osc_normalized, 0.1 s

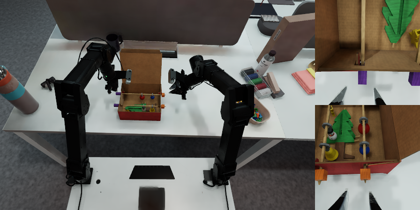R 392 -89 116, 4 71 -70, 100 -4 1, 22. L 406 190 109, 1 -17 -99, -100 0 -1, 27. Camera -182 -1 871, 54 -2 -84, 0 -100 3

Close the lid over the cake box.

[-0.063, 0.052, 0.025, 0.045, -0.022, -0.091, 0.49, 0.028, 0.008, 0.060, -0.090, 0.010, 0.042, 0.21]
